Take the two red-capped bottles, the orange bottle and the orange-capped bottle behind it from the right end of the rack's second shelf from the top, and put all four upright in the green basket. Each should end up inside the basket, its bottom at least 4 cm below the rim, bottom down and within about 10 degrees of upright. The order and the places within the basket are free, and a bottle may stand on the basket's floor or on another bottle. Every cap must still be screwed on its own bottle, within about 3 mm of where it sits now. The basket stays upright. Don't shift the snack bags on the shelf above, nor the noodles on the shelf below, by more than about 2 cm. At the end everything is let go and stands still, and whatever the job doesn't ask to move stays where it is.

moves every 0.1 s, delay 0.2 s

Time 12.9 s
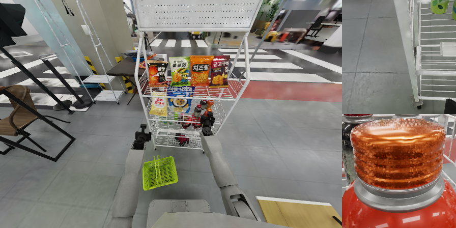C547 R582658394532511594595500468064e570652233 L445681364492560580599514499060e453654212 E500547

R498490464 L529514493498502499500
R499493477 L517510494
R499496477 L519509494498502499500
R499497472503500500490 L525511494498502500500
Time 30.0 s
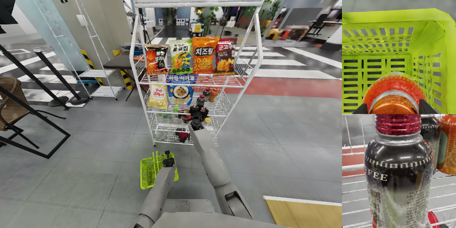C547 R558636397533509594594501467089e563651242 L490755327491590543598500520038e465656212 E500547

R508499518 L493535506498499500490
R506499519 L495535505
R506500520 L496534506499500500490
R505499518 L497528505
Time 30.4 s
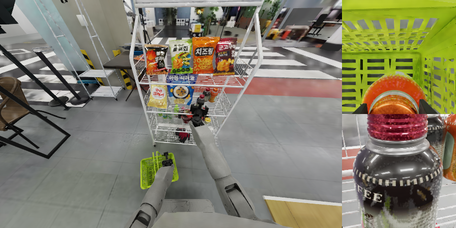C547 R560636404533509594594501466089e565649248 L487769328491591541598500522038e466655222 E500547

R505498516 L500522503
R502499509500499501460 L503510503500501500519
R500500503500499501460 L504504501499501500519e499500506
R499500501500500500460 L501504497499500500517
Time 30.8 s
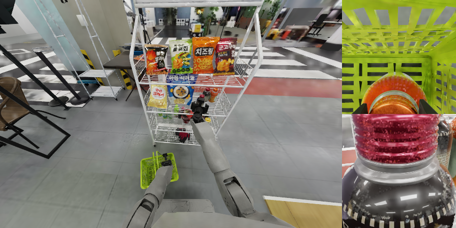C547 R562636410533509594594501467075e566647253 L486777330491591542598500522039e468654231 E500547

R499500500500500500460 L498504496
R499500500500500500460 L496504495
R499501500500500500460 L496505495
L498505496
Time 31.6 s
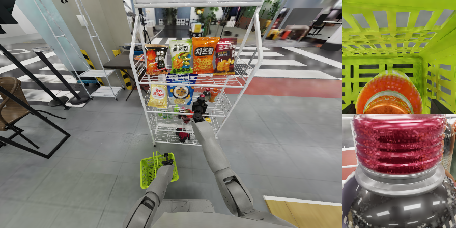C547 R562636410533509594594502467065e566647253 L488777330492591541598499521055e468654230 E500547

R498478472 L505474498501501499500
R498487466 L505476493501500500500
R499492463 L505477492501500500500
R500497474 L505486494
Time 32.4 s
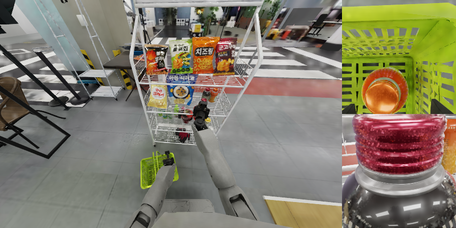C547 R560631388533511594594502467065e567653236 L491758330491589545598500521055e465656217 E500547

R503505475 L504483493502500500500e492502486
R505508472503500499490 L503478493502500501500e491502484
R506510466504500499490 L503471495504501501500
R505509477e499504473 L503483496
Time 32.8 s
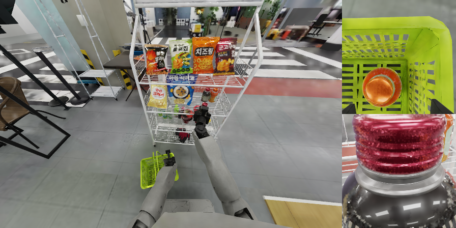C547 R560632377532509594595502468065e569655225 L492748329490587548598499522055e463656211 E500547

R508517485502501499490e498503478 L505484496501501500500
R510521489504501499490 L507479496502502501500
R511526488505500499490 L510472498503502500500
R508521491 L506482497
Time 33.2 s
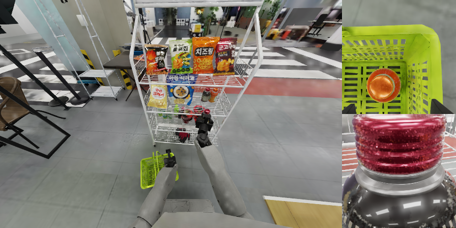C547 R563640369533507594594502466065e571656215 L494739328490585551598499521055e461656206 E500547

R511522492502500498490 L508486500501503500506e507501492
R512522493505500498490 L514483502501505501506e508501495
R514527491505500498490 L520480502501505500500
R512522492 L518483504501504499500
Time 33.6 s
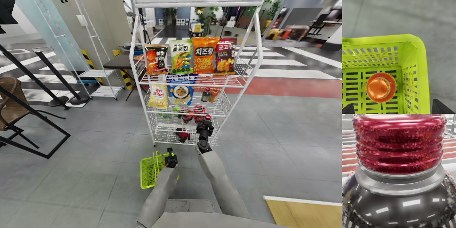C547 R566651366533503594594502467065e573656209 L496732328490584553599501516060e461656203 E500547

R508521493502500499490e500501491 L518485506501505499500
R508522494505500499490e499501492 L519483508500506500500
R511529492505500499490 L522481510500507500500
R506523493 L517484510501505500500
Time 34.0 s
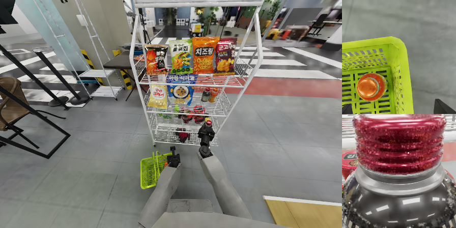C547 R571662362533500594594501467065e576656205 L504726328495585553600500509060e463656203 E500547

R505522494502500499490 L516485510501505500500
R506523495504500499490 L520484509501506500500
R507530494504500498490 L524481509501507499500
R505521495 L517484509501505499500
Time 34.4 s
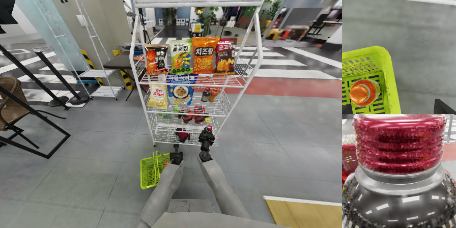C547 R573674359534498594594502466065e576656203 L510720331499584554600501501060e463656207 E500547

R503521495 L517484509500505499500
R503523496504500499490 L521483509500507500500
R503531495504500499490 L525480510501508500500e498501518
R502522497 L519483509501505499500e496501516
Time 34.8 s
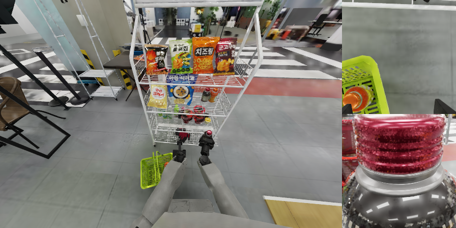C547 R576685356534495594594501466065e576656202 L517714334503585553600501493060e464656211 E500547

R500520498 L515484510501505499500
R499522499504499499490 L515485510500506501500
R499530497503499499490 L519483510500507501500
R499521498 L517485509501505500500
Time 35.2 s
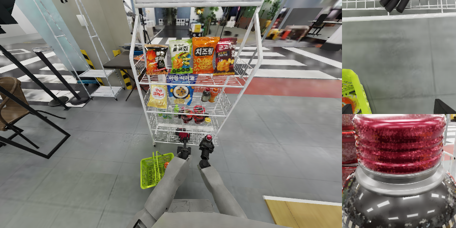C547 R578697353535493594594500465065e575656204 L525706337508584553599500485060e464656216 E500547

R494520498503500500490e488502510 L519485508501505499500e496500518
R490522499505500500490e484502515 L522485506500507499500e495499521
R486529498503500500490 L525482508500508500500
R490519499 L513487510501504500500
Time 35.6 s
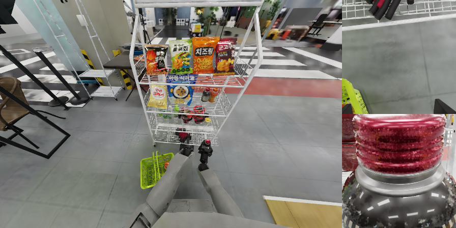C547 R577709350534491594594500466065e572656208 L535701338514584552597499475060e464655222 E500547

R486516499503500500490 L519491505501503499500
R480518498504500500490 L527494499500505500500e503499515
R477522498503500500490 L534496495499506500500e504498517
R479513501 L522495500500504499500
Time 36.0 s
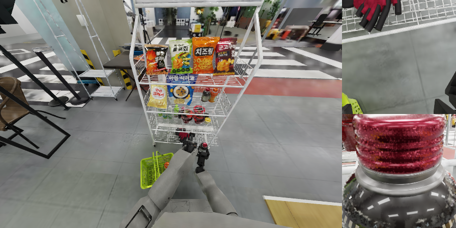C547 R573719348535490593594500465065e567656213 L541697340516584552595500470060e465655228 E500547

R483506502 L513498503
R487502503503500500490 L515504497
R490503502503500500490 L517507493
R491503502 L519505491500502500500e502500506
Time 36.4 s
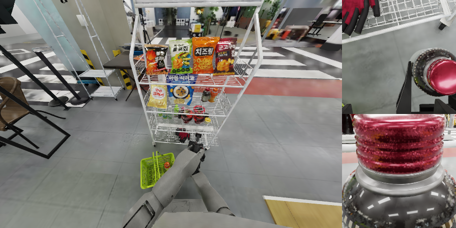C547 R565725346534489593594500466065e562656218 L548696340518584552594500467060e466654231 E500547

R491501503 L516503493e499500508
R493498504 L508502498
R495495504 L499501504
R497495504 L503503501
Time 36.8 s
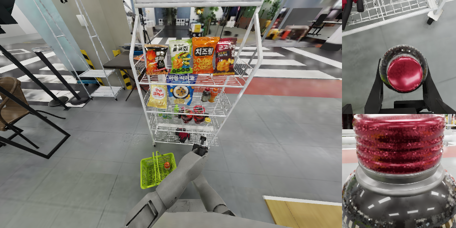C547 R564728346534489593594499466065e560655220 L556697335520584550593499464060e468654232 E500547

R498495504 L506504498
R498495503 L506504498e499500505
R498495503 L508503497e499500506
R498497503 L507502499
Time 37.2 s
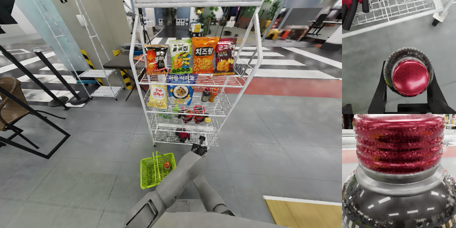C547 R564727346534488593594500466065e560655221 L556699335518584551594500466060e468653232 E500547

R499499502 L502501501
hold
hold
hold
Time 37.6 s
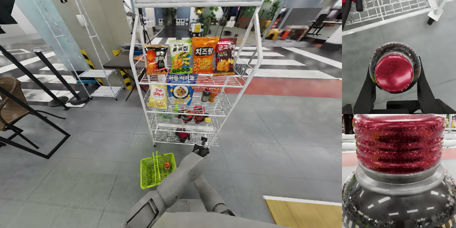C547 R563726347534487593594500466065e560655221 L558699334519584550593500465060e468653234 E500547

L502507506
L504515512
L506522517
L508523519
L509519515
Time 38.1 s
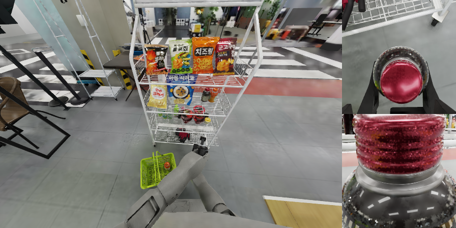C547 R563726347534487593594500466065e560655221 L558705339518584551594500466060e469652237 E500547

L507514511
L504507506500500500460e500498511
L504502502500500499460e498499508
L501500501500500500460
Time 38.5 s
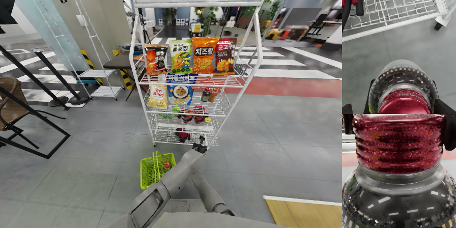C547 R563726347534487593594500466065e560655221 L560711343519584551594500466047e472651241 E500547

L499501501500500500463
R500502500 L500501501500500500463
L500501501500500500463
hold
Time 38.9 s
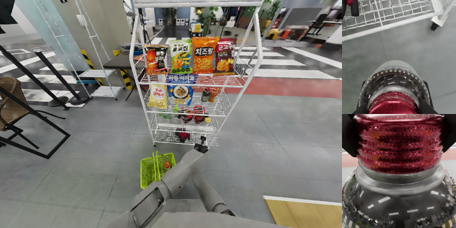C547 R564726347534487593594500466065e560655221 L562710342519584550594500465038e472650243 E500547

R500502500
R500502500500500500526
R500502500500500500526
R500502500500500500523
R501503499499500500505
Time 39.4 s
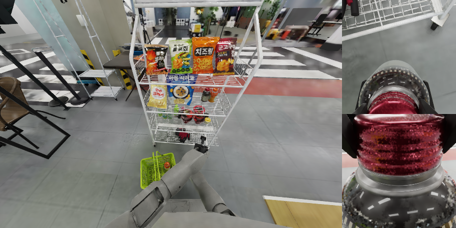C547 R563725347534486593594501466085e560655221 L561711342519585550594500466038e471650243 E500547

R500503498 L502499500
R500503498 L503498500
R501503499 L503499500
R496506486 L502499500
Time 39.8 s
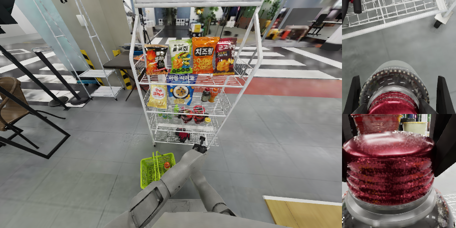C547 R563724348534485593594501466089e560655221 L560712342518585550594500466038e471650243 E500547

R491509472
R491510474
R495507470 L495500502
R498499467 L490499503e487501506
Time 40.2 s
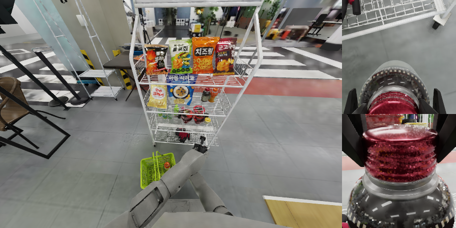C547 R560727341533486593594500467089e560656216 L561711342519584550594500465038e470650243 E500547

R499496467 L487499504e484501507
R510489478 L481497510
R523482487e513500465 L477497510
R530474494499501500500e517499467 L477496509
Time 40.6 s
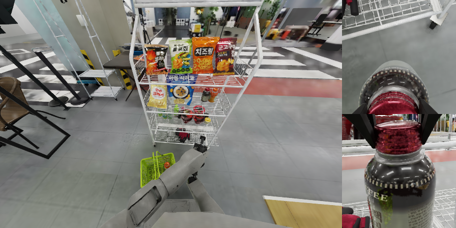C547 R558724331533486593594502467089e561656205 L559709343520584550594499465038e467650244 E500547

R523481495 L483497507
R516479497 L481498506
R519476498 L480497506
R522470499500499500500 L477495507
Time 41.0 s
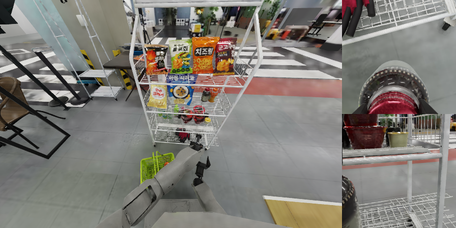C547 R568715330535487593594501465089e567655194 L551708346518584550594500465038e462650245 E500547

R517481497 L481499506
R518480498498500500500 L480501503500498500490e480500503
R515474502 L477501500e478500501
R514465504499500500500 L474497503501498500490
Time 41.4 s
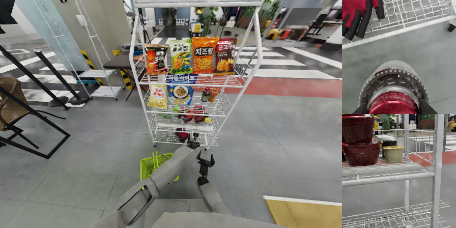C547 R575705330535489593594501465089e572654188 L545706347519585550594499467038e457650245 E500547

R511477502 L479500503
R510477504499500500500 L480503498500497501490
R508473506497500501500 L480504492500497501490
R508465508 L477504491500496500490
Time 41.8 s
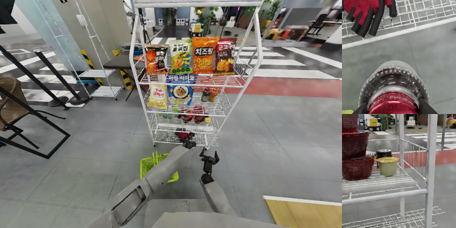C547 R579694332535491593594501465089e576652184 L537704348517584552595500468038e450650244 E500547

R507474506499499501500 L481505493500497500490
R506476507 L479508491500496501490
R505472510498500500500e499501499 L479508489500495500490
R504467512498500501500e498502500 L478507487500494500490e486504484
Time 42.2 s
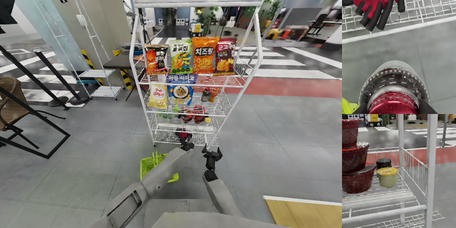C547 R580682335534494594594502466089e579652182 L531705344515584553596500472038e447651240 E500547

R503475509 L485507489500496500490
R498477510499500501500 L486508488500497500490
R497474515497500501500 L484508486500495500490
R497466518 L481509484500494500490
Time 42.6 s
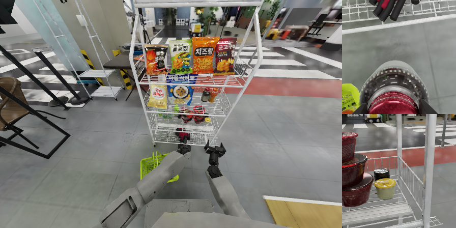C547 R582672339534498594594500466089e579652183 L526706340512583554597500478038e443652234 E500547

R498472515 L486509487500496500490
R496476515499500501500 L487509485500496501490e501506476
R493476518 L483508486500495501490e503506472
R492470521499500501500 L482509483500494500490
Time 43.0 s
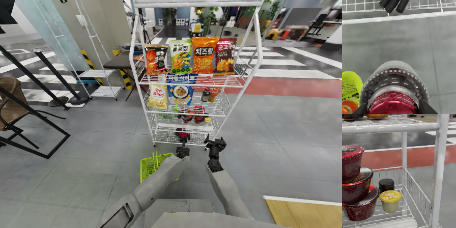C547 R581661345533500594594500467089e579653187 L521708336509583555599500484038e441653227 E500547

R494476517 L491511482499497500490
R493476517500500501500 L490509484500496500490
R491476520 L485507486501495500490e505504473
R489474523498500501500 L481508484501494501490e508504467
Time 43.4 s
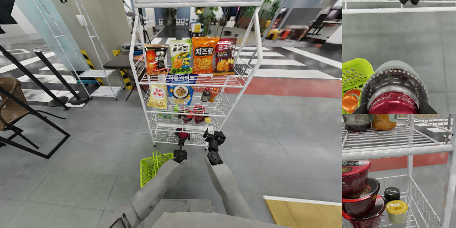C547 R578650352533502594594500467089e577655195 L517711330506583556599499490038e442654219 E500547

R492478518 L487510484499496501490
R494475519 L494512480498497499490
R493476522500501501500 L491509482500496499490e508502472
R490476525498500502500e484503531 L485507483501494500490e511502468
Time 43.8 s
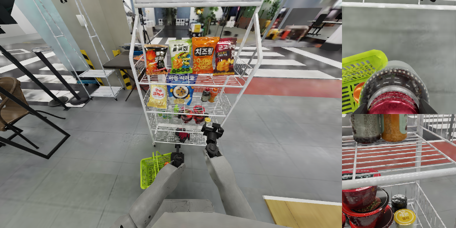C547 R574641360533504594595501467089e574656204 L511713325501583556600500497038e444655209 E500547

R492479519 L488507485500495500490
R494481522 L492510481499497499490
R496484528 L490510482499496499490e510500473
R495485533498500500500 L485508483500495500490e514499469
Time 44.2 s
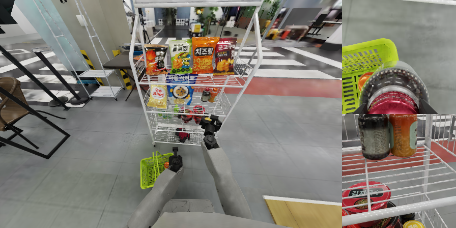C547 R571633368533506594594502467089e570656214 L506714320498582557600500503038e446655200 E500547

R497484525 L488508486500495501490
R498487526 L495513482499497499490
R499493531 L492515484498497499490e512498479
R500496537 L488515485498497500490e516498478
